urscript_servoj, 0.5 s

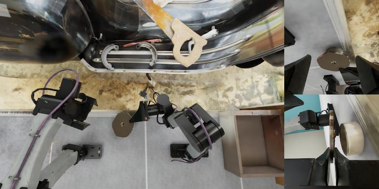R joints 33 114 24 67 -62 70, 160 22 65, -12 98 -18, 1 -18 -98, 7. L joints -10 74 60 -75 0 -80, 186 210 136, 0 0 -100, 94 -35 0, 87. Camera 146 -1 824, 19 -4 -98, -1 -100 4
servoj([0.5780, 1.9925, 0.4262, 1.1627, -1.0888, 1.2268]) # right
rq_move(234) # right
servoj([-0.1732, 1.3002, 1.0441, -1.3164, 0.0015, -1.3898]) # left
rq_move(0) # left

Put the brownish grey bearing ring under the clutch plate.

servoj([0.5480, 2.0256, 0.4002, 1.2026, -1.1165, 1.2036]) # right
rq_move(255) # right
